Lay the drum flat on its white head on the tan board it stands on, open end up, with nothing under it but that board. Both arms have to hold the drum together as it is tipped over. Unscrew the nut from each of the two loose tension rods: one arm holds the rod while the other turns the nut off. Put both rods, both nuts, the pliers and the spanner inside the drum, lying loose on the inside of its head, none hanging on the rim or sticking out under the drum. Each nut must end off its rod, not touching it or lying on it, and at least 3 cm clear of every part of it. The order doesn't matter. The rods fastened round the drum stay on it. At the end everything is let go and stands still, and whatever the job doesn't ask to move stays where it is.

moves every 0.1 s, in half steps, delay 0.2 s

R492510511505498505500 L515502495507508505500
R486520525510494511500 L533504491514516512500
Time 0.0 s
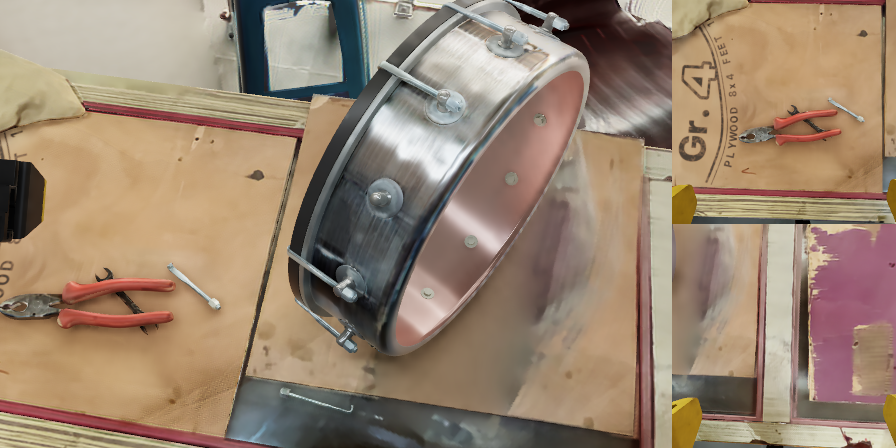C561 R595647320503590543599502487094 L418643345507587548599499488094

R470516566531486519494 L544496495528524524492
R458500602555478526494 L543480505546526533492
R453496607561476527493 L542476507550526534492
R451498597557478527500 L545480505546526533500
R453500583549480525495 L547484502541526530494
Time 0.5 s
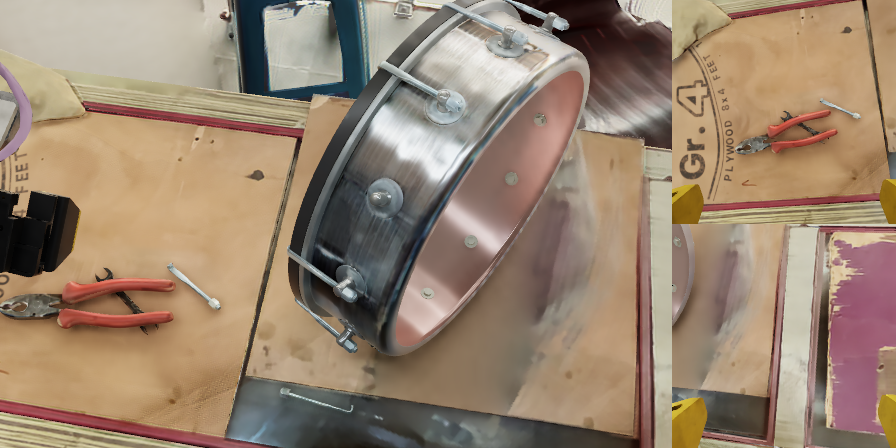C561 R591654328493586550599512493088 L427645342507583556596510474087

R453502574545480525500 L547488502537524528495
R456502568542480524495 L547488501537524526493
R458500566540482522500 L546486499536522524500
R457498562538482522495 L548484498538524522494
R457498562538482522500 L550484498538522520500
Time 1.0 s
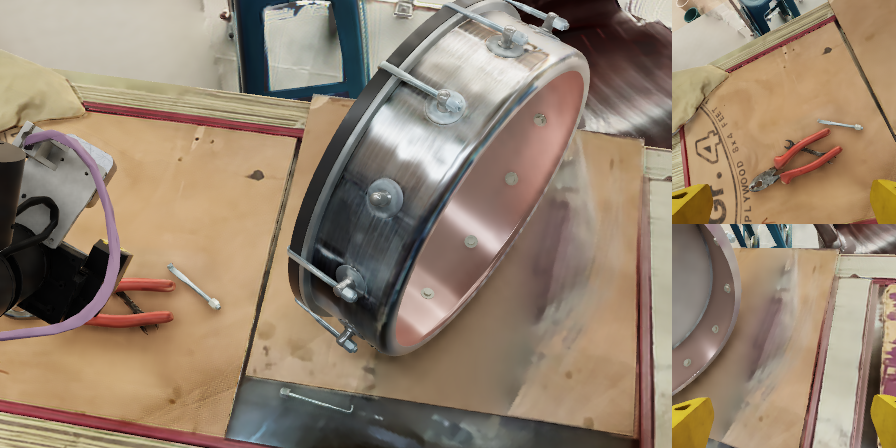C561 R585662341476571566596527506081 L440646338508571570584533457077

R461504557534482521495 L554482497540524520494
R463508557532484521500 L556480497540524520500
R462506555530484520500 L562478496543526517493
R464502552531484519500 L566474495545526517495
R464500550531484519495 L580472491547532517491
